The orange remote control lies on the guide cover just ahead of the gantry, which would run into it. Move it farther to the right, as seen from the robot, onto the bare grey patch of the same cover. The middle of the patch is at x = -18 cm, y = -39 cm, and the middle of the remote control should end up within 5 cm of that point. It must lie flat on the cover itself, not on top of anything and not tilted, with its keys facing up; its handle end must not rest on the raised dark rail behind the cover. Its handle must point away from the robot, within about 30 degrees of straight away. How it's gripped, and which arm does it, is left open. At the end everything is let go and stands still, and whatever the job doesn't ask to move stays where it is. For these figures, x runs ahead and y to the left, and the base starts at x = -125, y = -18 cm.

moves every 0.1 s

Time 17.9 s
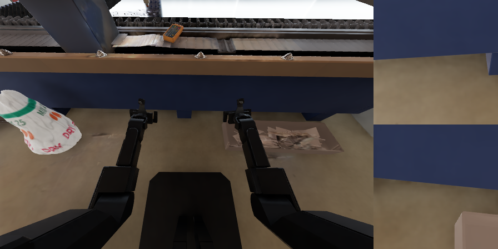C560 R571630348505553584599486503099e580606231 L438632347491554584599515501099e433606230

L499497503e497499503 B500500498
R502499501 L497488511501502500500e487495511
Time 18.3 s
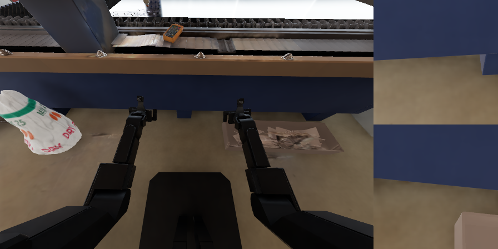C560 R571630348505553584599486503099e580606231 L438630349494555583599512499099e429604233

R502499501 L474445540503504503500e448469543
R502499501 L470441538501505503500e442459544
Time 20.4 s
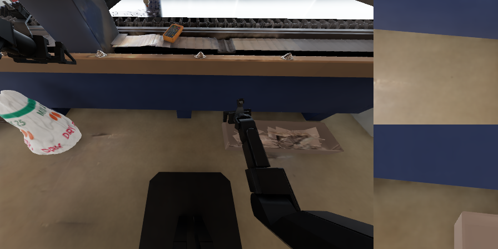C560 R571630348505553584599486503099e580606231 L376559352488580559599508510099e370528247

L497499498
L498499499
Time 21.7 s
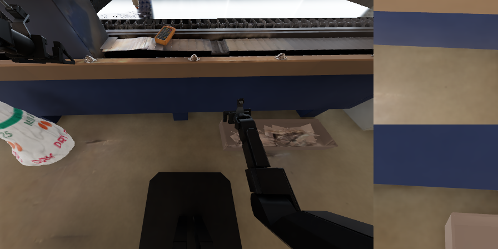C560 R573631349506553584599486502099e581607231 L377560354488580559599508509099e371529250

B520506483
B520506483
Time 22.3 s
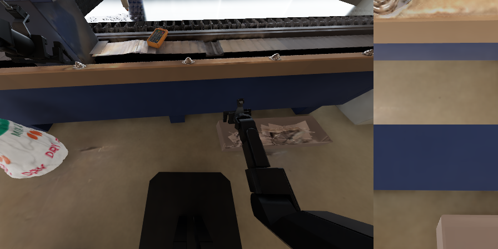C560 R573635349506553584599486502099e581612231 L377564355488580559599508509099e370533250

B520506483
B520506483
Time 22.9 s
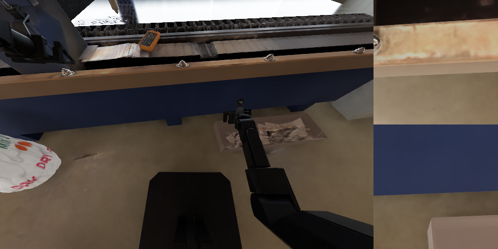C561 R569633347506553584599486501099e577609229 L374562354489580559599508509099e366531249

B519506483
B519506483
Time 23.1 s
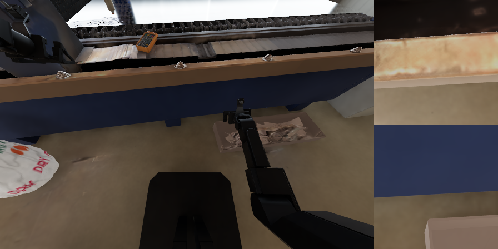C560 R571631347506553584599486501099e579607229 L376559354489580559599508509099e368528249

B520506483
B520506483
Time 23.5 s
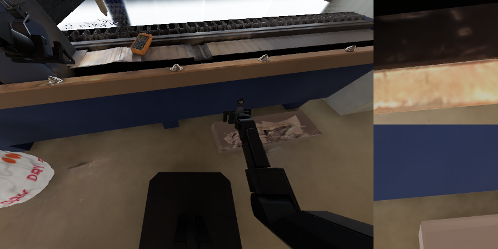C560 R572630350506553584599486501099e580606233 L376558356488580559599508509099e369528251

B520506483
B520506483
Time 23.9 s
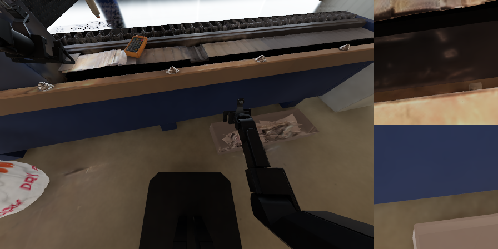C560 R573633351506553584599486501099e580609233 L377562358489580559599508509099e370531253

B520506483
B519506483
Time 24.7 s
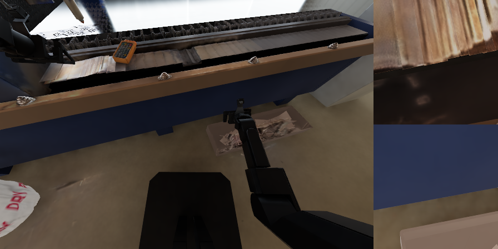C560 R570636349507553584599486501099e577612232 L375564357489580559599508508099e367534252

B520506483
B520506483
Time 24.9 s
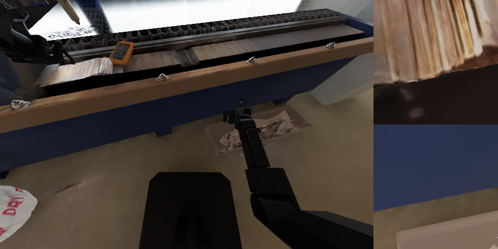C561 R568627347506553584599486502099e577604229 L373556352488580559599508510099e366525247

B520506483
B520505483
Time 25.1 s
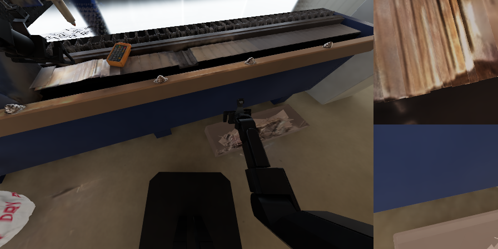C560 R572632346506553584599486501099e580608228 L377560353489580559599508509099e370530248

B520505483
B520505483
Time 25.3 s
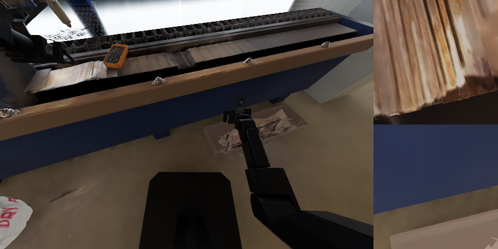C560 R572632346506553584599486501099e580608228 L377560353489580559599508509099e370530248

B520505483
B520505483
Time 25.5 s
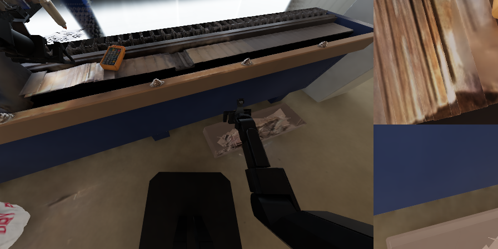C560 R572628345506553584599486501099e580604227 L377556351488580559599508509099e369526246

B520505483
B520505483
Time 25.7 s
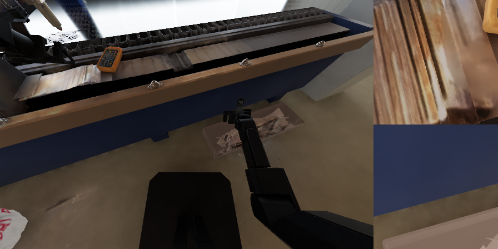C561 R569634345506553584599486501099e577610227 L373562351488580559599508509099e366532246

B520505483
B520505483
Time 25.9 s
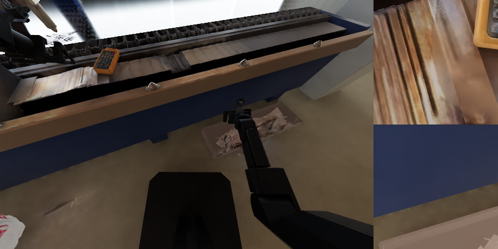C560 R570628350507553584599486501099e577604232 L375557358489580559599508508099e367526253

B520505483
B520505483
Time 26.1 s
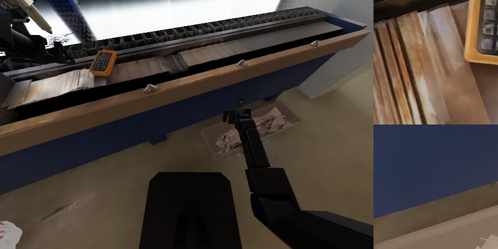C560 R570632352504553584599486504099e581608234 L374560352487580558599508512099e370530247

B520505483
B520505483
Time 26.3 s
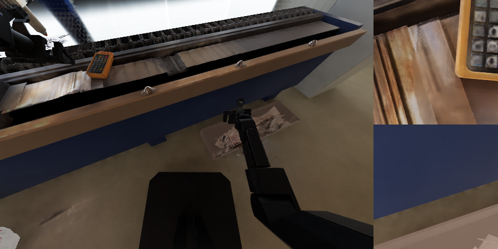C560 R571631351505553584599486502099e580607233 L375559355488580559599508510099e369529250

B520504483
B520504483
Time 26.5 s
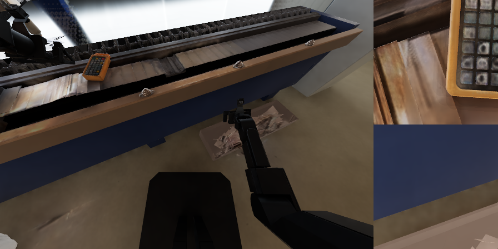C561 R573630347506553584599486501099e581606229 L378558353488580559599508509099e371528248

B520504483
B520505483
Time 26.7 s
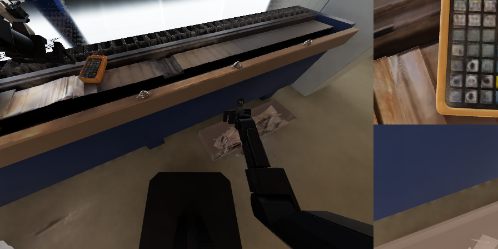C561 R569630346507553584599486500099e575606228 L374558355489580559599508507099e365528250

B520505483
B520505483
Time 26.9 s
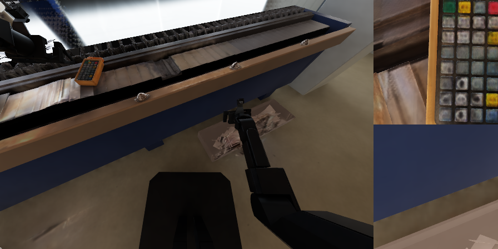C560 R570633348507553584599486500099e577609230 L375561356489580559599508508099e367531251

B516504488
B511503493
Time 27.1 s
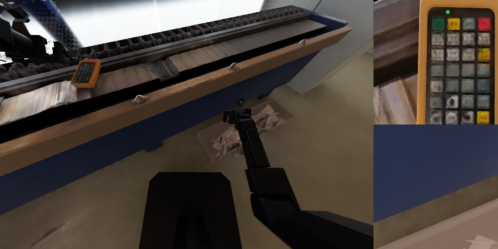C560 R570630352506553584599486502099e579607234 L375559357488580559599508510099e369528251

B506501497
hold
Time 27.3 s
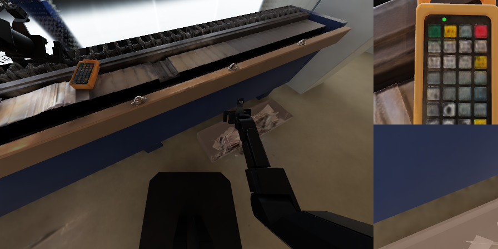C560 R571633346506553584599486502099e579609228 L375561351488580559599508509099e368531246

hold
hold
L502509504
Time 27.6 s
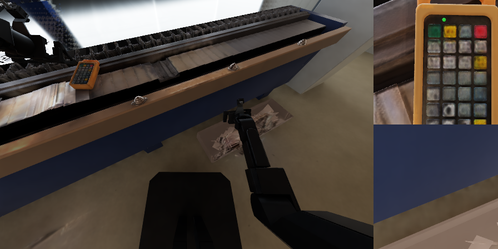C560 R571633345506553584599486502099e579609228 L375561351488580559599508509099e368531246

L505516508
L506522509499500501500
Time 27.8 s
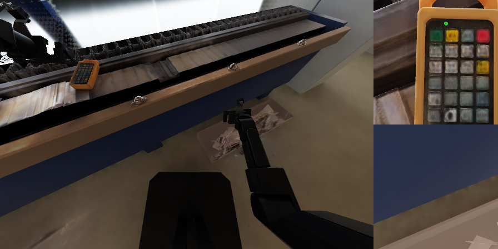C560 R571633345506553584599486502099e579609228 L375562353487579560599508510099e369531247

L508519507
L507518504
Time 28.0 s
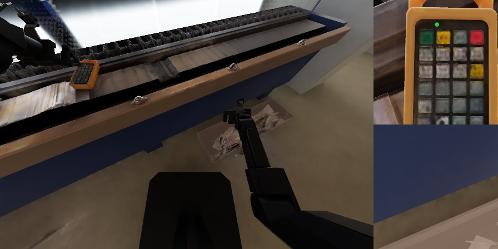C560 R571633345506553584599486502099e579609228 L376565354488579559599509509099e369532249

L504515504
L504516505
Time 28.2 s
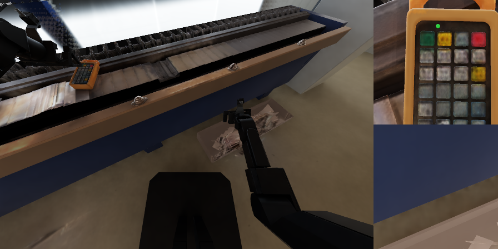C560 R571633345506553584599486502099e579609228 L376566355487579560599509510099e370533249

L506517505
L505515504
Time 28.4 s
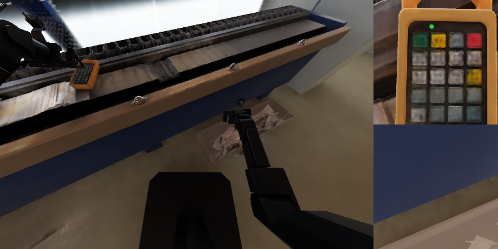C560 R571633345506553584599486502099e579609228 L377568356487579560599509509099e370534250

L504515503499501501500
L504515503
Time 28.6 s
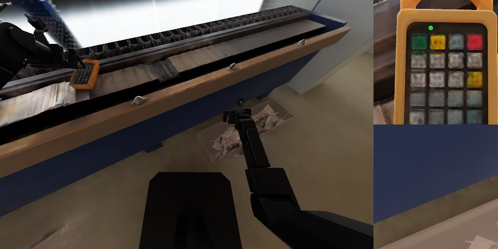C560 R571633345506553584599486502099e579609228 L377569356487579560599509510099e370534251

L505514503
L504511502
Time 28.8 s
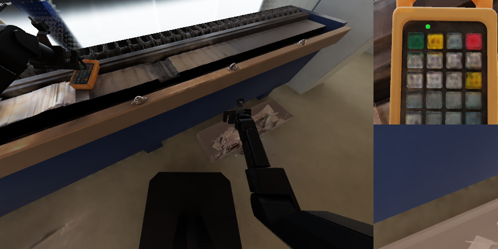C560 R571633345506553584599486502099e579609228 L378570357487579560599509509099e371535251

L503509501
L502507500
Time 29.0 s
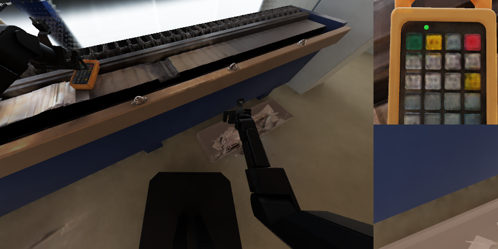C560 R571633345506553584599486502099e579609228 L378570357487579560599509509099e371535251

L502507500
L502507500
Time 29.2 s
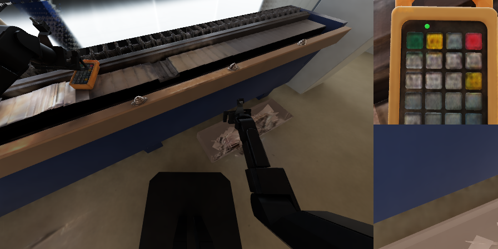C560 R571633345506553584599486502099e579609228 L378571357487579559599509509099e371535251

L503506500
L502504500
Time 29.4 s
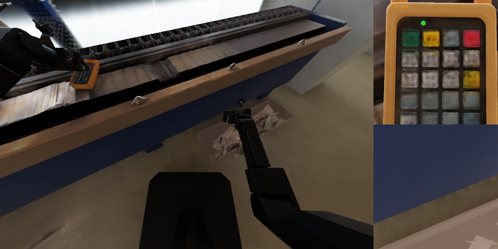C560 R571633345506553584599486502099e579609228 L378572357487580559599509509099e371535251

hold
hold
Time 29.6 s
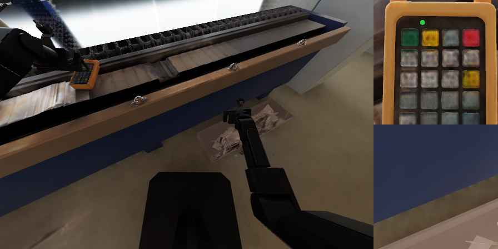C560 R571633345506553584599486502099e579609228 L378572357487580559599509509099e371535252

hold
L501506504
L501511508499501501500
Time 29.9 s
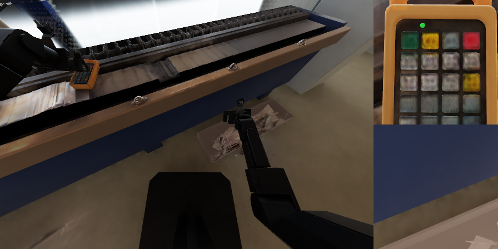C560 R571633345506553584599486502099e579609228 L378573358487580559599510508099e371536252

L501515509
L499512509
